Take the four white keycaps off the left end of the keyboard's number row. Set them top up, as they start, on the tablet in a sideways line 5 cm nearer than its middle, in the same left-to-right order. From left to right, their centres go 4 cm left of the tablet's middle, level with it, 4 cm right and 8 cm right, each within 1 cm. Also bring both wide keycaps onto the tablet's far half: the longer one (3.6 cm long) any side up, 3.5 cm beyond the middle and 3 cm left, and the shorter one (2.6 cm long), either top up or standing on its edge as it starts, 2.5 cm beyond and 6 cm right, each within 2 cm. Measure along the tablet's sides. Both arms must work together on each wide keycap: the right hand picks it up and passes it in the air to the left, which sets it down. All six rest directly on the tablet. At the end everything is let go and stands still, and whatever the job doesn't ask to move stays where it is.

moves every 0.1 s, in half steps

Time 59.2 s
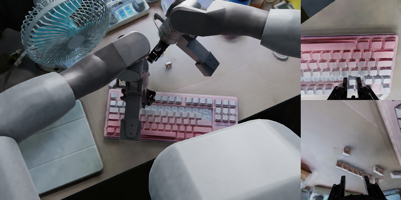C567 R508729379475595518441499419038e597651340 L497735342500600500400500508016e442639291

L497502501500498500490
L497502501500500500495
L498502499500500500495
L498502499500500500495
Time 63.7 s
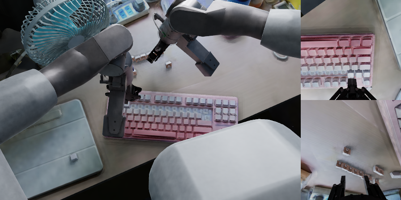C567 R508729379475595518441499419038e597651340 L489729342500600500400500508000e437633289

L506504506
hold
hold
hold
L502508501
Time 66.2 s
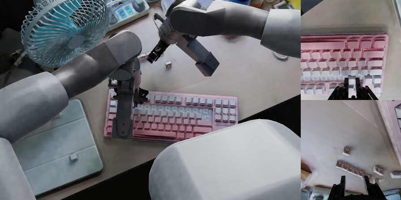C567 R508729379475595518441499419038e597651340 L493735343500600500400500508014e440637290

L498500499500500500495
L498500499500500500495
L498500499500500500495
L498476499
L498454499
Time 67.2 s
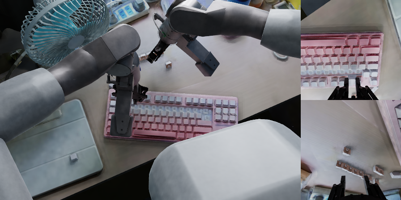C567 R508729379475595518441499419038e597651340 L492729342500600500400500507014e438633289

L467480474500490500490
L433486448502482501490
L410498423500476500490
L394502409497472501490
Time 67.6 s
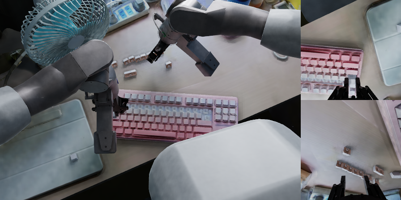C567 R508729379475595518441499419038e597651340 L478728331500600500400500493014e424630278

L395502407499472502490
L396502407500472500490
L396502407500472500490
L404504416500474500490
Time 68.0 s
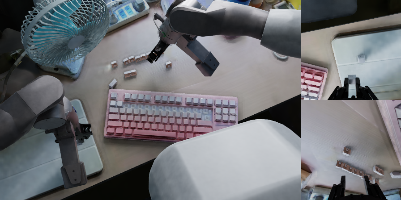C567 R508729379475595518441499419038e597651340 L457728313500600501404500473014e409629256

L413508421500476500490
L442528446500482500490
L467548467499488497490
L489546483
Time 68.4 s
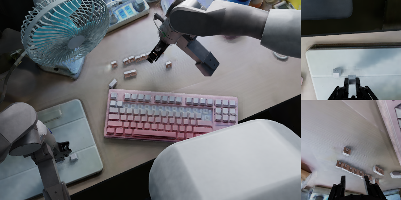C567 R508729379475595518441499419038e597651340 L446734303500600501407501463014e405631243

L492536491
L501520498500500500514
L501510498499500502509
L500504500500500500506
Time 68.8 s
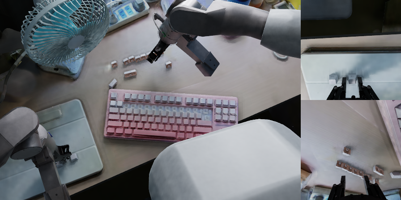C567 R508729379475595518441499419038e597651340 L446738303500600501407500462022e405632243

hold
hold
hold
hold
L503474503
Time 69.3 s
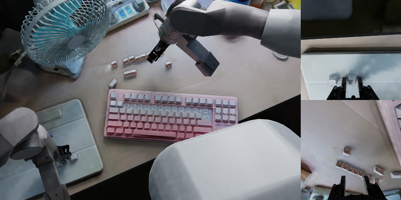C567 R508729379475595518441499419038e597651340 L446737303500600500407500462022e405632245

L506446506500502500500
L542448550502516501478
L576464585502528501478
L595478605502534501489
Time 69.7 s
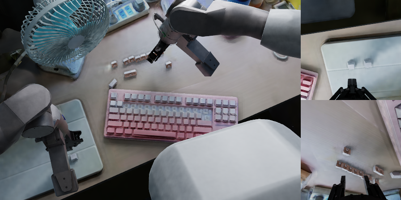C567 R508729379475595518441499419038e597651340 L456729313500600499403500474000e410629256

L596486607502532501500
L600492604502532501500
L598494601502532501500
L586496589501526498500e577522584
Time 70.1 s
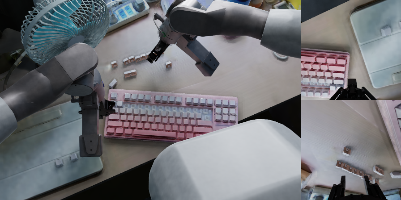C567 R508729379475595518441499419038e597651340 L474728333500600500400500497000e424630278

L573496578501522498500e572522567
L551508554500516500500
L540516537500510500500
L519512517
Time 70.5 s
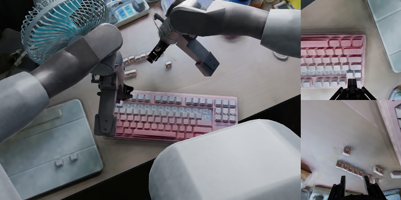C567 R508729379475595518441499419038e597651340 L484729343499600500400500507000e434634287

L509504505
hold
L504498501
L504498501
L504498501
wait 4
L501510498
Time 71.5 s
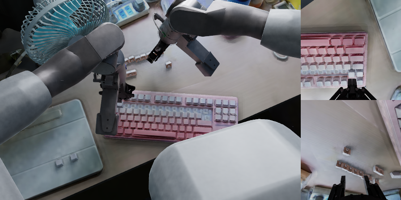C567 R508729379475595518441499419038e597651340 L484730343500600500400500507000e435635287

L501520498
L501526496
L501526498
L501520498
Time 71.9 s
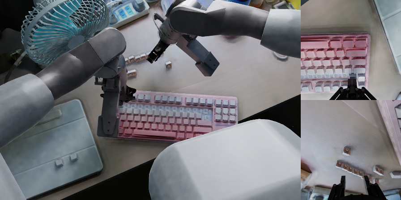C567 R508729379475595518441499419038e597651340 L485734343500600500400500507000e436637288

L501514498
L507508498
L514508496
L520506496
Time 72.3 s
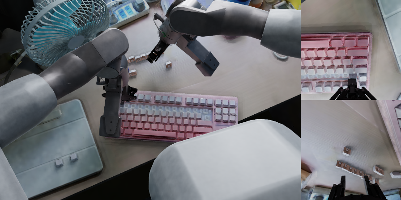C567 R508729379475595518441499419038e597651340 L486734344499600501400499507000e437637288

L523506493
L515500493
L507492492
L499490496500502500525
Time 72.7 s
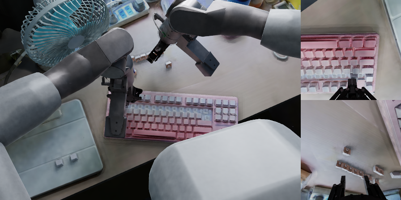C567 R508729379475595518441499419038e597651340 L489734343500600500400500507003e438637289

L494490500502500501525
L492498499500500500520
L496504499
L496512501
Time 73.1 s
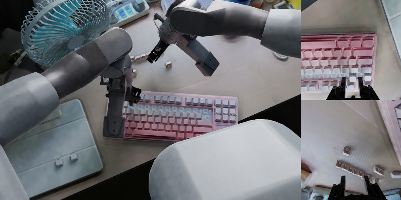C567 R508729379475595518441499419038e597651340 L488733343500600500400500508025e437637289

L498520499
L498514499500500500482
L499506497500500500482
L498502499499498502490
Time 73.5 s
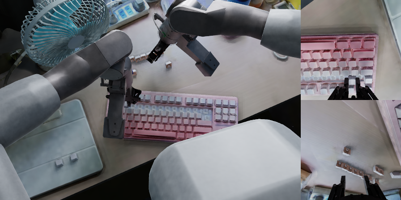C567 R508729379475595518441499419038e597651340 L488735343501600500400501508013e437638289

L496502499499498502495
L498502499500500500495
L496502499500500500495
L496478499
